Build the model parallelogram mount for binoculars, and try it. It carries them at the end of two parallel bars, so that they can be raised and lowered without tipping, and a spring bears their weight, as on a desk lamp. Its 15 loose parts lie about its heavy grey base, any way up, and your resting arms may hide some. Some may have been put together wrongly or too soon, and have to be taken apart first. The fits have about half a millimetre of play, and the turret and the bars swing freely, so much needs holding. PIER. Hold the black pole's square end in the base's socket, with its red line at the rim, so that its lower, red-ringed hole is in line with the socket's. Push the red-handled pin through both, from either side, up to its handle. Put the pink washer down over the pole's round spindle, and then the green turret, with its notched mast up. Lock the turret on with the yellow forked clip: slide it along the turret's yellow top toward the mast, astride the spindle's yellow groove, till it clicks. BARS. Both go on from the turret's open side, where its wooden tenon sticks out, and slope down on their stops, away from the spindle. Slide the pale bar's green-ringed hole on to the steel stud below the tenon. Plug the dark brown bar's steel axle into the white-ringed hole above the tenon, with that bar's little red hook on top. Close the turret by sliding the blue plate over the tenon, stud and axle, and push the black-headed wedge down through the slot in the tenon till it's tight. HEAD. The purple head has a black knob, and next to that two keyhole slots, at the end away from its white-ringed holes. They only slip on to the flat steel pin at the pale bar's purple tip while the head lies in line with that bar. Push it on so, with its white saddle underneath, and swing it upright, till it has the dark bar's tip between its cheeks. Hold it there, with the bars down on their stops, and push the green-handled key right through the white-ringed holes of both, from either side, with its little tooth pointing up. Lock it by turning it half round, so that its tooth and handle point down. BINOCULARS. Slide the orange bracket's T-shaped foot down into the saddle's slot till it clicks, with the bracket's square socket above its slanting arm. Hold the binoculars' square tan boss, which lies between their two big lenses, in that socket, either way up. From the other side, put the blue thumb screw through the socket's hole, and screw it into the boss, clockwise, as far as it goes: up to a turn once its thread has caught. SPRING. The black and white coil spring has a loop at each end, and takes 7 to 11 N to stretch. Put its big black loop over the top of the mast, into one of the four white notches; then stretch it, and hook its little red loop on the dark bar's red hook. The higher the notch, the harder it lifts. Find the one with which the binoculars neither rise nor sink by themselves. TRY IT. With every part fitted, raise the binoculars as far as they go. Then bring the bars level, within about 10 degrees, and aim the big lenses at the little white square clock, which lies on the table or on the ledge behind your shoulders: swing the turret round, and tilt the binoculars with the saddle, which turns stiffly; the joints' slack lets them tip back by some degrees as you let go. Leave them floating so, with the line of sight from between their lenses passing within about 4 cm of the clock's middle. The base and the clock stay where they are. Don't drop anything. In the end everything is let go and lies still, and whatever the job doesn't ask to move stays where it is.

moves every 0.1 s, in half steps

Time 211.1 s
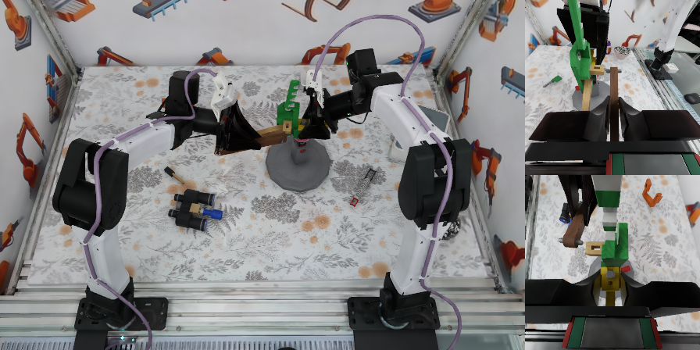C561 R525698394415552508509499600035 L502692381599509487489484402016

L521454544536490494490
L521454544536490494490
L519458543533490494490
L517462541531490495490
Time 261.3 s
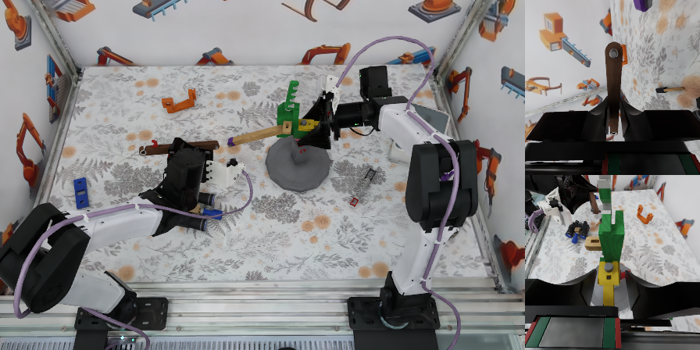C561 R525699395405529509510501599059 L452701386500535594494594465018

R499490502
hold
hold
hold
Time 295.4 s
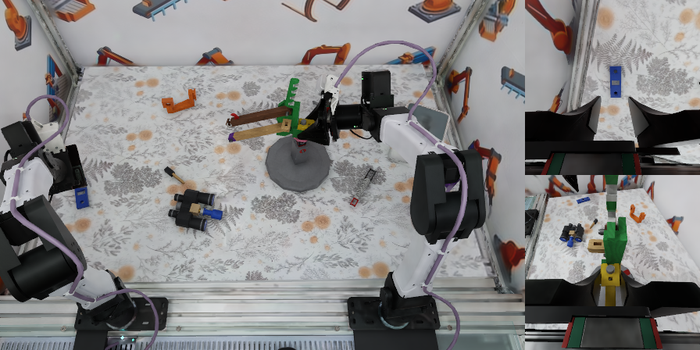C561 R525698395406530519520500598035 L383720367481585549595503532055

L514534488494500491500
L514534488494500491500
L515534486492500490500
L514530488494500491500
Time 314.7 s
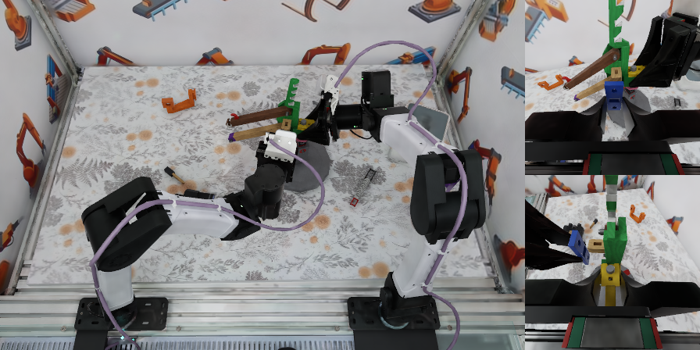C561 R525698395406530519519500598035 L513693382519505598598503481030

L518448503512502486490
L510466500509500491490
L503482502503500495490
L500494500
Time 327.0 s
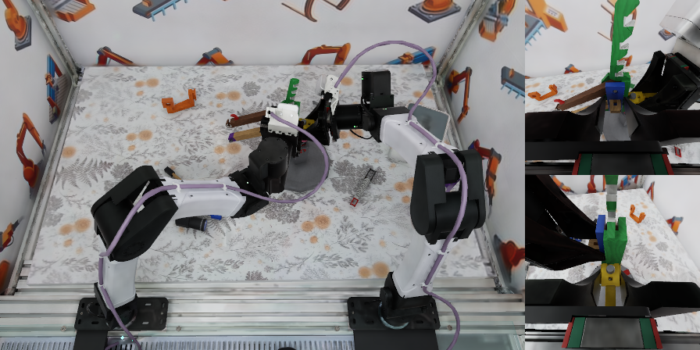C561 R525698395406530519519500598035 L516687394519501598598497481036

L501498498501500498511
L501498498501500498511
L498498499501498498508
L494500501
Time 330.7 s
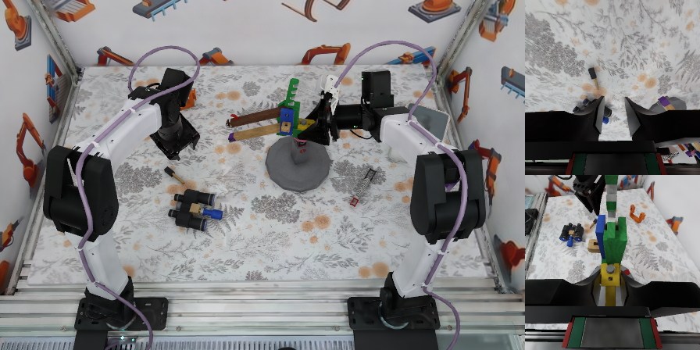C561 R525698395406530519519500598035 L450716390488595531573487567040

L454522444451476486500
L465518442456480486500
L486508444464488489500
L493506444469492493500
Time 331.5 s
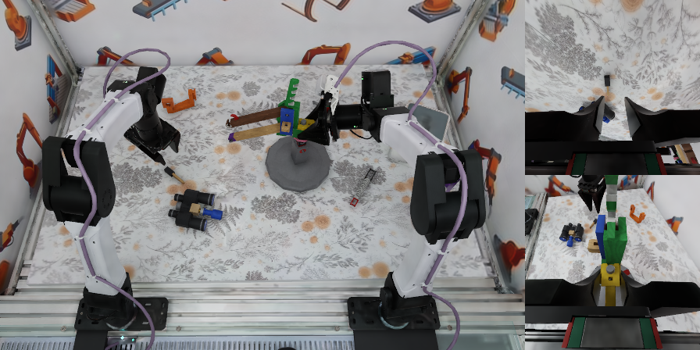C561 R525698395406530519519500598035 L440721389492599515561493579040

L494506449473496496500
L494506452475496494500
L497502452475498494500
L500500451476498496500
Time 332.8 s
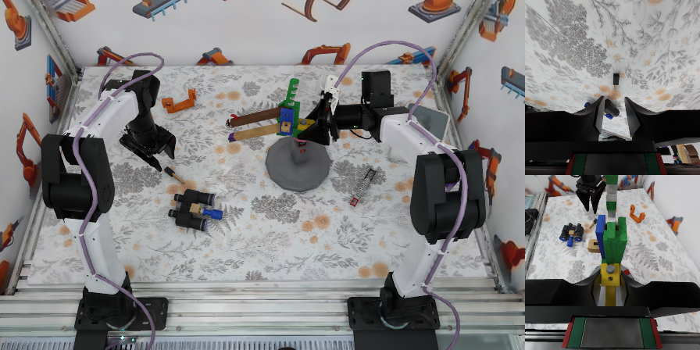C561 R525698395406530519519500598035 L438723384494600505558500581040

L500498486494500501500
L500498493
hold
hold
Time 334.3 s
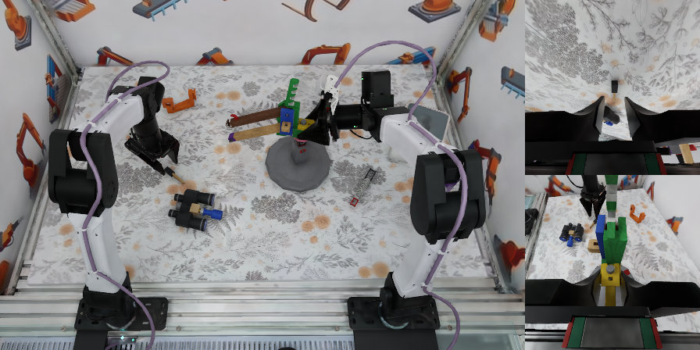C561 R525698395406530519519500598035 L438730386494600504561500579040

L498538503502508501500
L497538500500508500500
L498538499500506500500
L497538500500506500500
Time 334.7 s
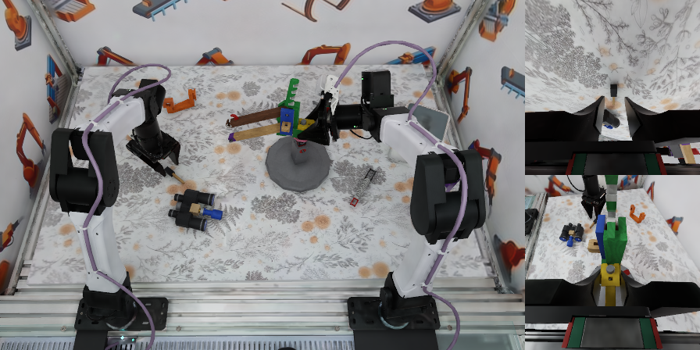C561 R525698395406530519519500598035 L439732386494600505561500579040

L497534498500506500500
L497528498500506500500
L497522498500506500500
L497520498500506500500
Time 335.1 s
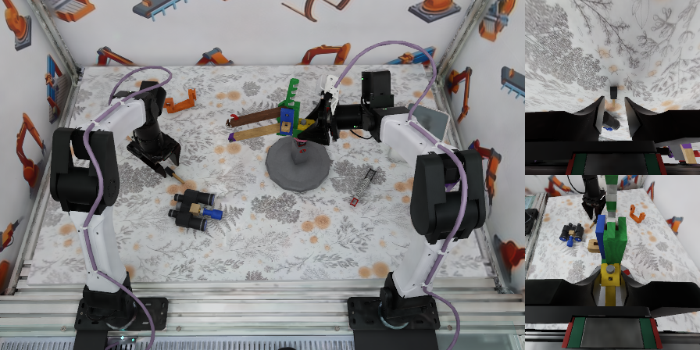C561 R525698395406530519519500598035 L439734386494600505562499579040

L497520498499506502500
L497518498
L497512500
L497506500
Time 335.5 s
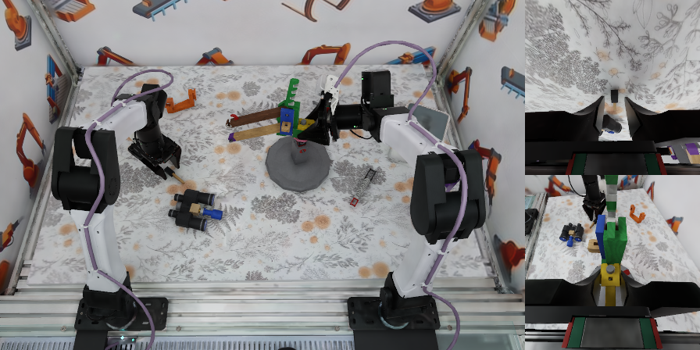C561 R525698395406530519519500598035 L438736386494600505563500577040

hold
hold
hold
hold
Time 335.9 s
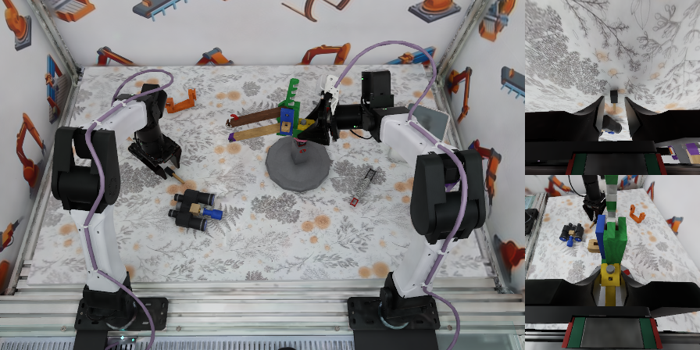C561 R525698395406530519519500598035 L438736386494600505564500577040

L501500498500500500460
L501500498500500500460
L501500498500500500479
L498500499500500500487
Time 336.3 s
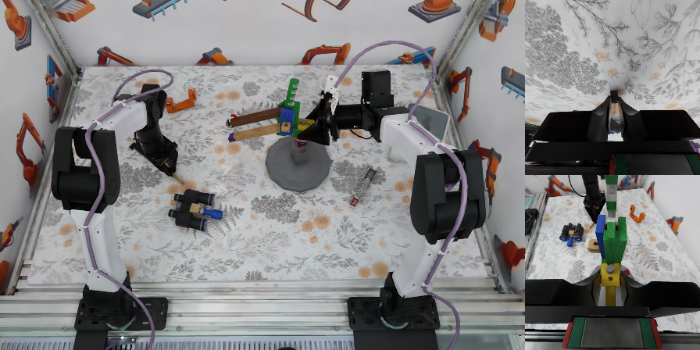C561 R525698395406530519519500598035 L438736386494600505564500577013

L498498499500500500487
L500500497500500500487
L501500498
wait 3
L498488499
L498478499
L498466499
L500456497
L500442483509512504490
L501430474521522508490
L502418465536532511490
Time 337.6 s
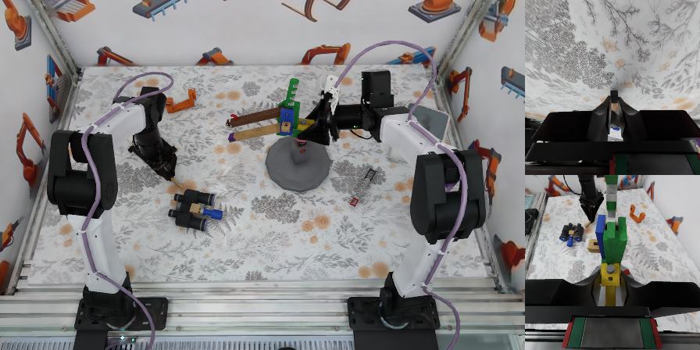C561 R525698395406530519519500598035 L439733380494600505568500573013

L502414472546538515490
L500418486551540518490
L497424493551538518490
L497428493551536518490
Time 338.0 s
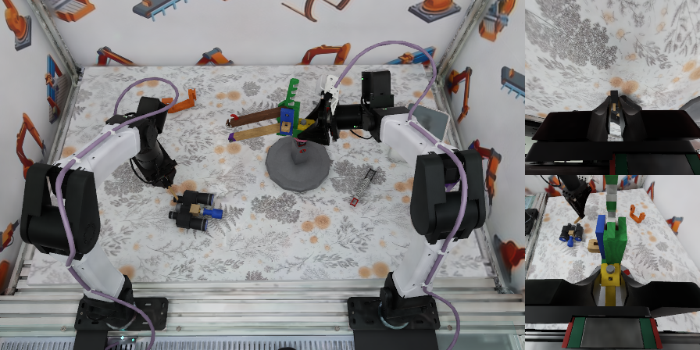C561 R525698395406530519519500598035 L440725371492597523582493557013

L497426493552536519490
L502422494555534519490
L505418496558534518490
L506416499558532518490
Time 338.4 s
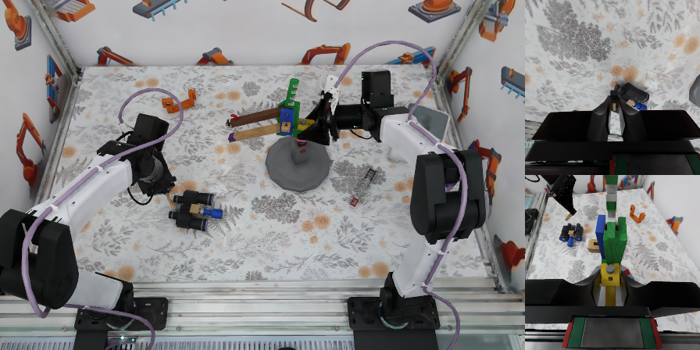C561 R525698395406530519519500598035 L442718364493590543592489538013

L507416500558530518490
L510414500559528517490
L513412499560526515490
L516408499561522514490
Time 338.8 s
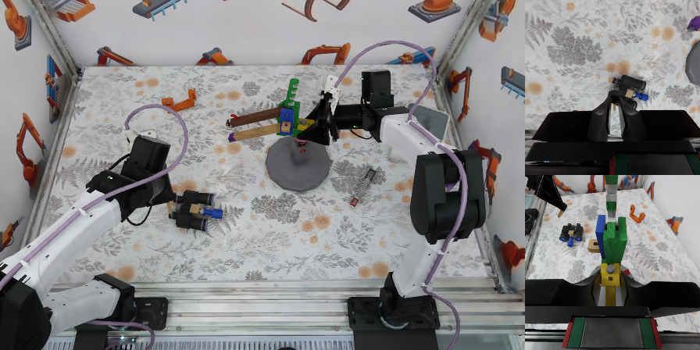C561 R525698395406530519519500598035 L445710358497578562598490517013

L519404501562520512490
L524402504564518510490
L525400506565516509490
L533396508567512505490
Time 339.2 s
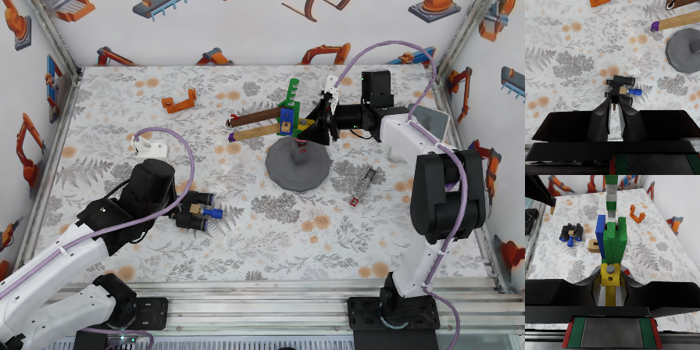C561 R525698395406530519519500598035 L450702354506561579600494497013

L538390509568510504490
L549384517570506498490
L556378522571502493490
L560380532565498487490
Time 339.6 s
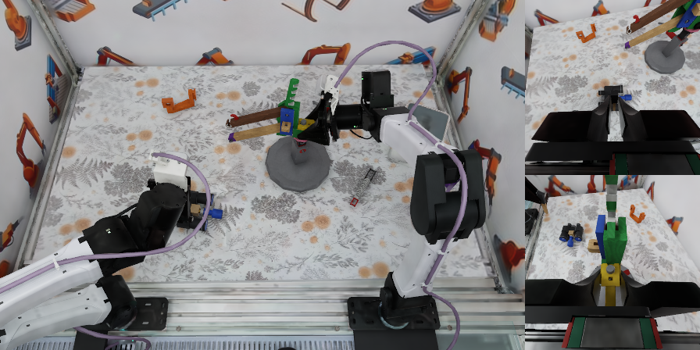C561 R525698395406530519519500598035 L461694352516540590598502482013

L561380538560494484490
L562384544555492480490
L568398545547492482490
L570400546542492478490
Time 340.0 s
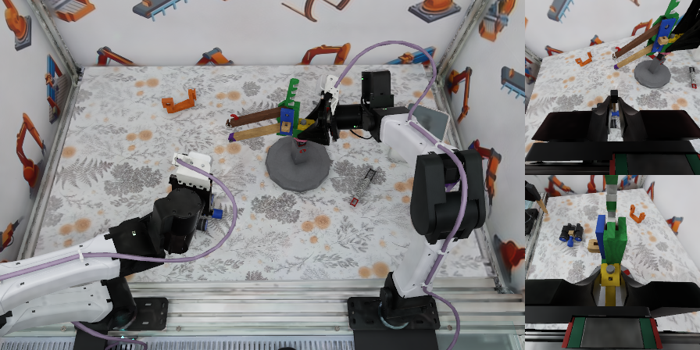C561 R525698395406530519519500598035 L472687357518522596598508479013

L571398549540492474490
L551398538533492470490
L555390541532494469490
L563384546531494466490
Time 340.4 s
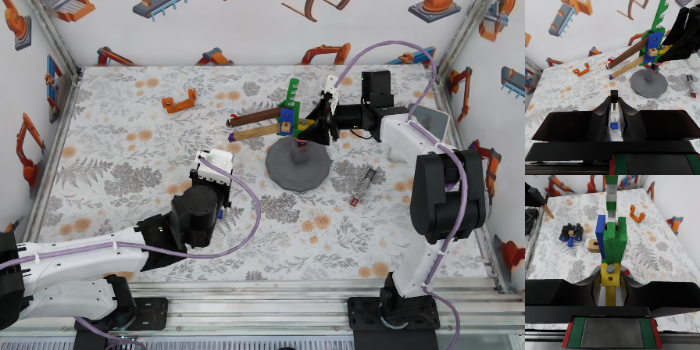C561 R525698395406530519519500598035 L481685362519513597597510480013

L576388555530496467490
L556402542523496470490
L555404543523496470490
L563404549522498469490
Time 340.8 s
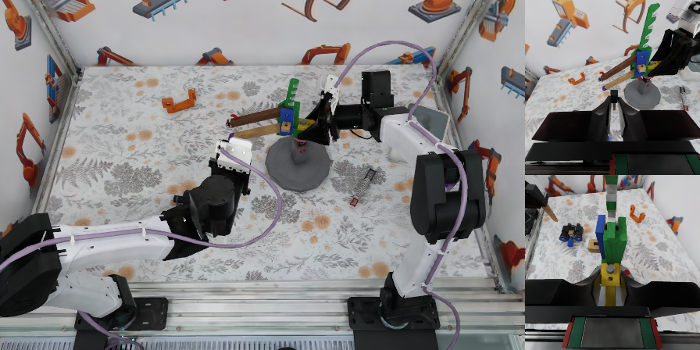C561 R525698395406530519519500598035 L491681368519507598598509480013

L577410561522498472490
L554418548518498474490
L553418549518498474490
L557418552518500474490
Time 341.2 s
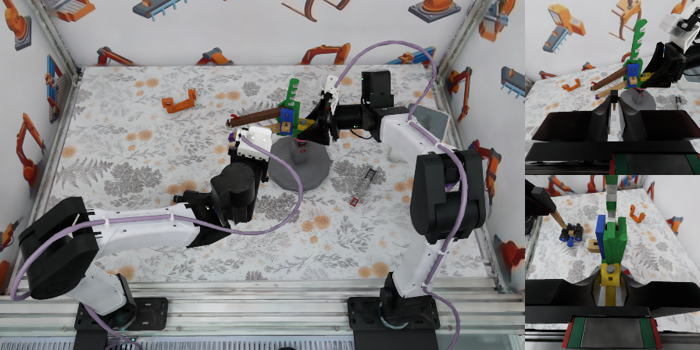C561 R525698395406530519519500598035 L500679375518503598598507482013

L565420557517500475490
L558430550515500479490
L548430543515502479490
L540430537515502479490
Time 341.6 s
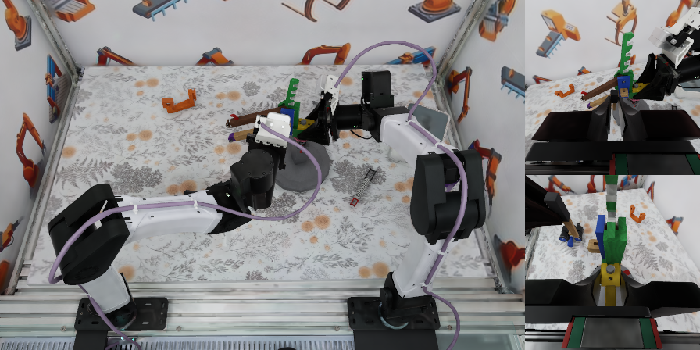C561 R525698395406530519519500598035 L508677382518501598598506482013

L532434535512500479490
L528434529512500479490
L526438526511500481490
L524442524511500481490
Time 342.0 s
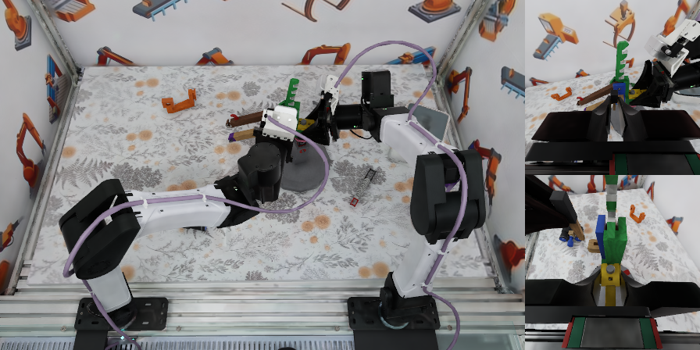C561 R525698395406530519519500598035 L512676384518500598598505482014

L522444525510500482490
L522446525510500482490
L520446524510502482490
L516448519509502484490
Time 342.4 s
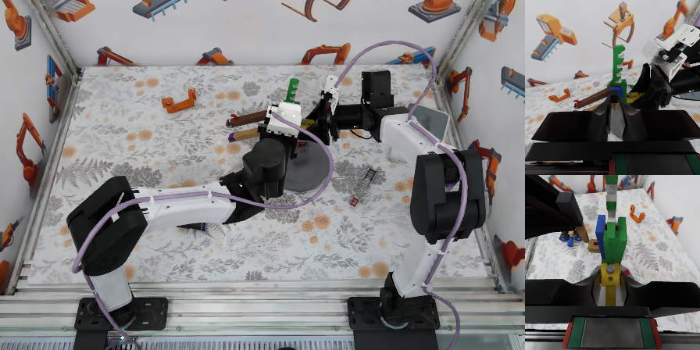C561 R525698395406530519519500598035 L513675386518500598598504482014

L514450515509502484490
L514448515509502484490
L512450514509502484490
L512448514509502484490
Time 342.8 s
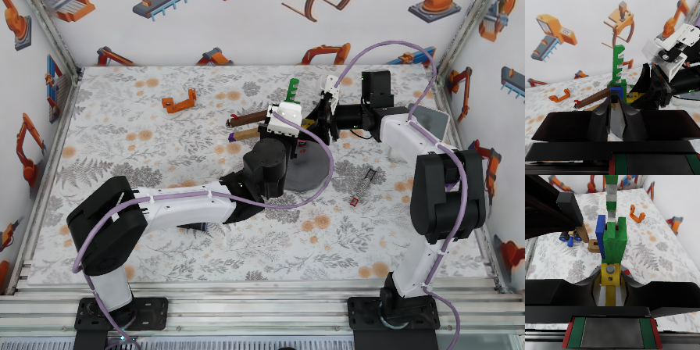C561 R525698395406530519519500598035 L514675386518500598598505482014

L512450514510502482490
L512450514510502482490
L511450512511502481490
L509452511511502481490
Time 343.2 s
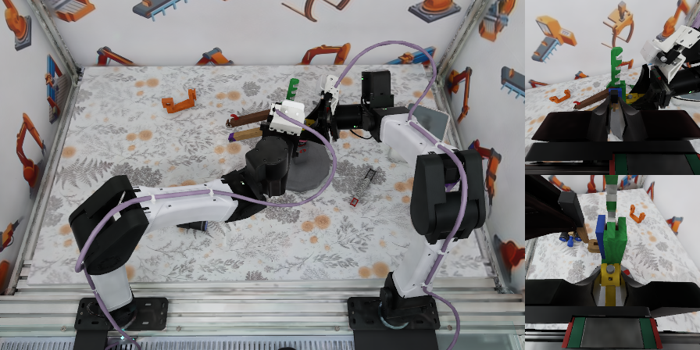C561 R525698395406530519519500598035 L515674387518500598598506482014

L506454509510502482490
L503460507509500484490
L498490499502498494490
L499516492
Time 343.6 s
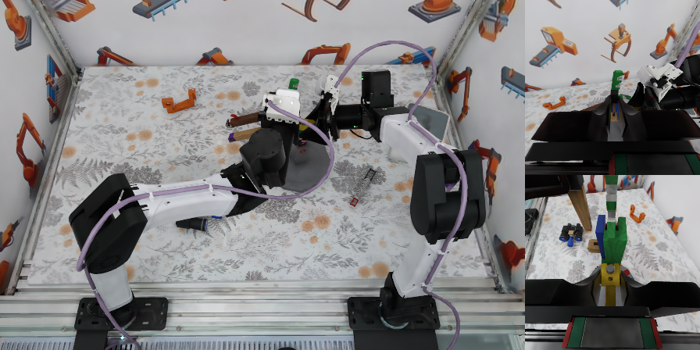C561 R525698395406530519519500598035 L515666390518491598598496481014

L500524490495500507490
L497524491494498508490
L495524494494498508490
L495524494494498508490
L495522494495498507490
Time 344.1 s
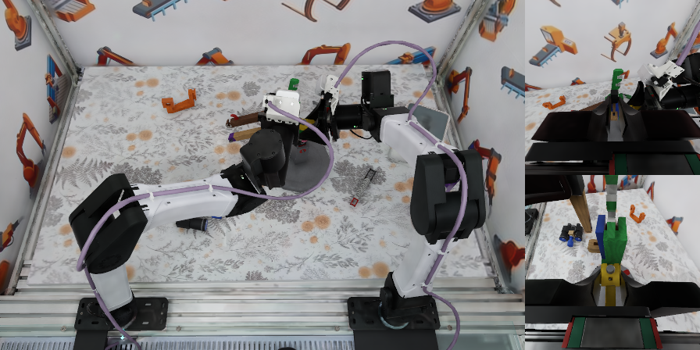C561 R525698395406530519519500598035 L515667389518492598598497481014

L496518495495498507490
L498508496
hold
L496498499
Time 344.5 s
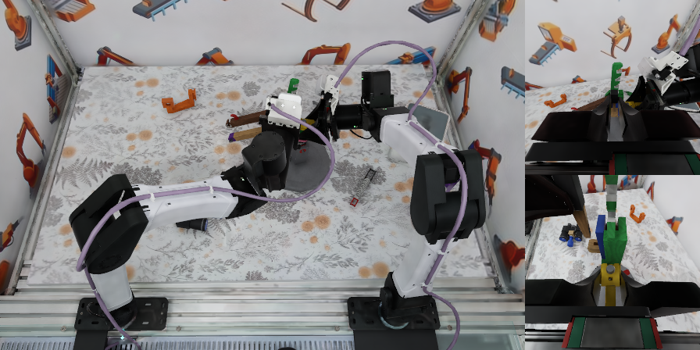C561 R525698395406530519519500598035 L515670389519495598598499481014

L497496500
L497494500
L499494502
L500494500
L500494500
L500494500
L500494500
L500494500
L500498503506502495490
L501504506510502492490
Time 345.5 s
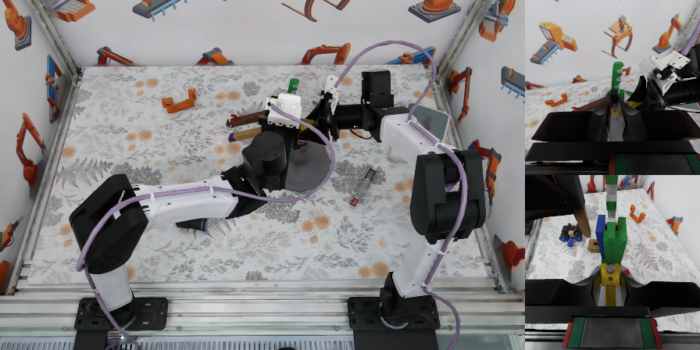C561 R525698395406530519519500598035 L515670389518494598598499482014

L500508507515502489490
L501512513516502487490
L504514512513502492490
L508514510508504499490
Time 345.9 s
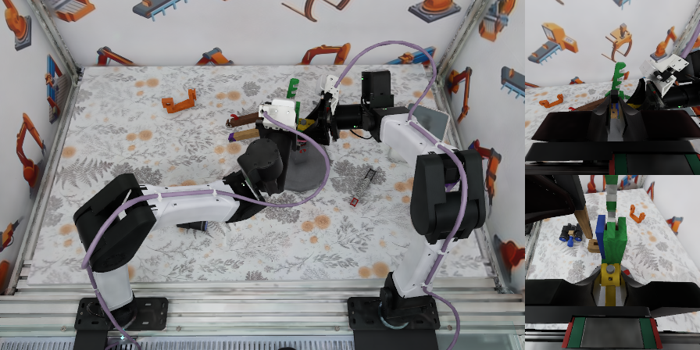C561 R525698395406530519519500598035 L515670389517488598598493482014

L506510509506504502490
L504510508507504505490
L504512508505504506490
L506516509504504505490
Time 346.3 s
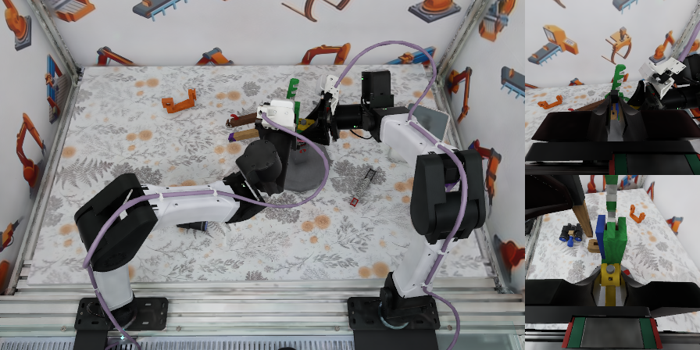C561 R525698395406530519519500598035 L515669389517486598598492482014

L507516507503504507490
L504514505
L502506501
hold
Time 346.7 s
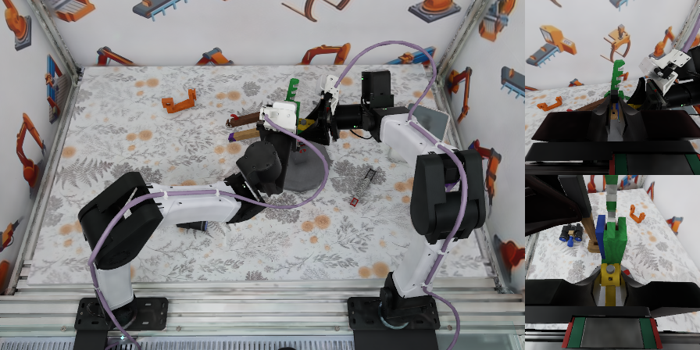C561 R525698395406530519519500598035 L515671390519486597598495480014

hold
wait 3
L499504502500496500490
L499510504502494501490
L499510504
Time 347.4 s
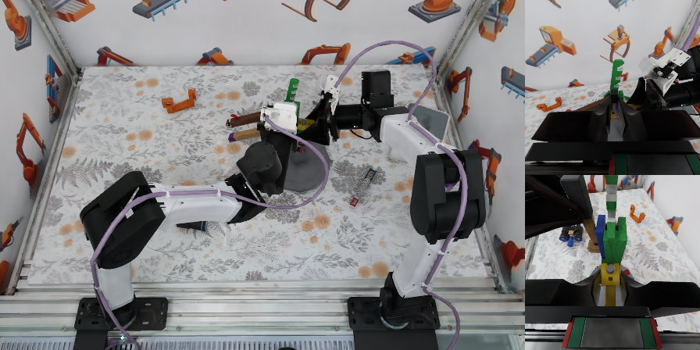C561 R525698395406530519519500598035 L516672390519485597598495480014

L498504503
L494496501
L494494501
L494496501
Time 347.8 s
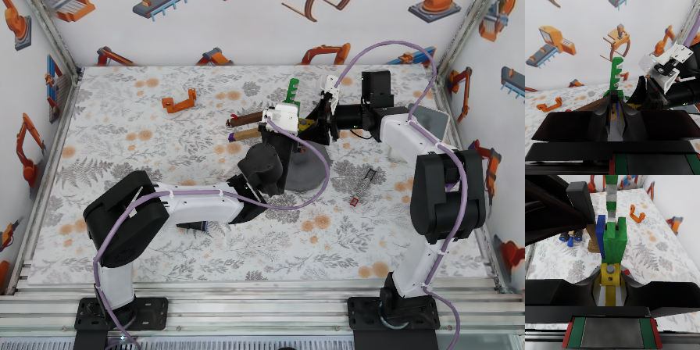C561 R525698395406530519519500598035 L516673390519485597598496480014

L494496501
L494496501
L496496499
L497496500
L498496499
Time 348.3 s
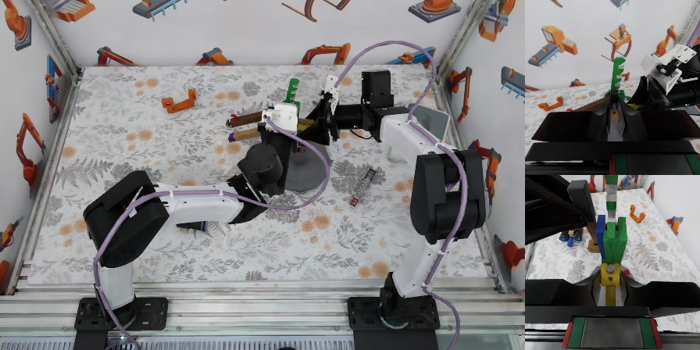C561 R525698395406530519519500598035 L515673390517485597598496482014

L500496500
L501496498
L503496500
L503496500
L503496500
L503496500
L503502500
L502508501501502498490
L502510501
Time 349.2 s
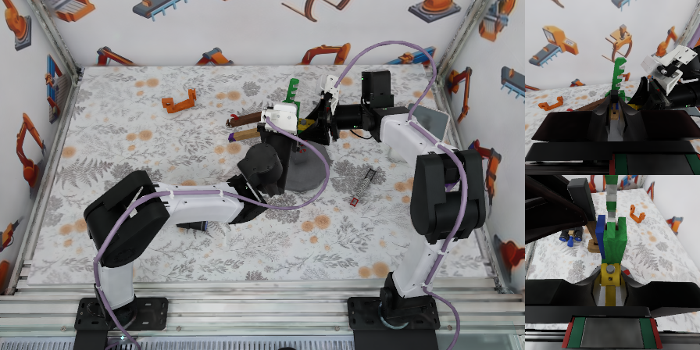C561 R525698395406530519519500598035 L515673390517485597598495482014

L501510498
L501510498
L501510498
L501510498
L501512498
L501510498
L501510498
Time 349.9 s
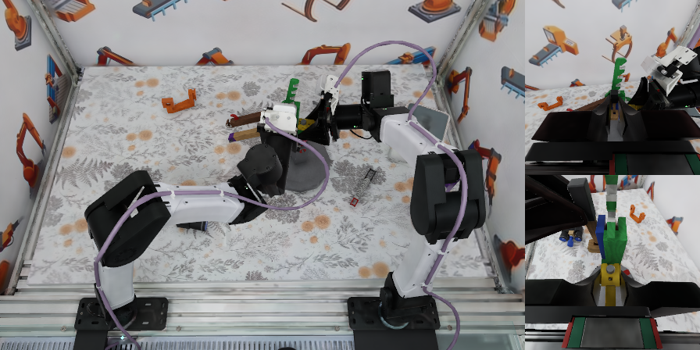C561 R525698395406530519519500598035 L515673390516484597598494482014

L501510498
L503510500
L503510500
L503506500
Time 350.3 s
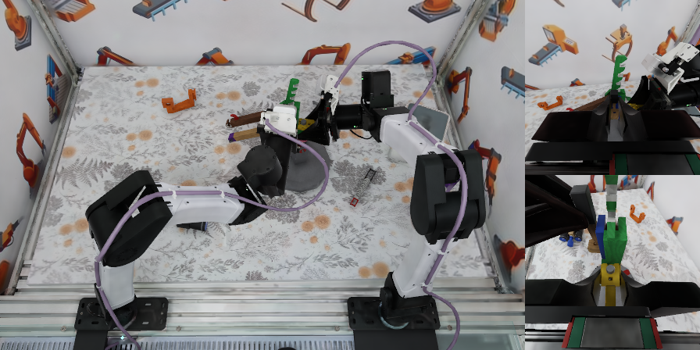C561 R525698395406530519519500598035 L515674390517484597598495482014

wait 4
L500506500
L500514500497502500490
L502520501
L500522503
